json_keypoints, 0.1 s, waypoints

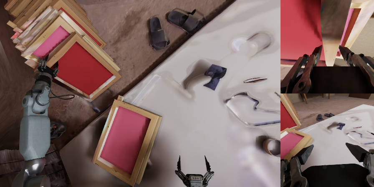R 308 -219 223, 82 9 -57, 12 -99 0, 101. L 769 540 344, 91 23 -35, 30 23 93, 54. Camera 450 -213 951, 17 32 -93, 5 -95 -31
{"right": {"points": [209.8, -229.9, 291.6, 300.7, -158.3, 222.9, 314.7, -278.9, 223.2]}, "left": {"points": [659.8, 512.1, 385.8, 779.9, 548.2, 378.4, 757.7, 531.4, 309.5]}}

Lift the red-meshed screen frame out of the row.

{"left": {"points": [664.1, 510.1, 384.2, 784.0, 546.5, 376.0, 761.9, 529.5, 307.8]}}
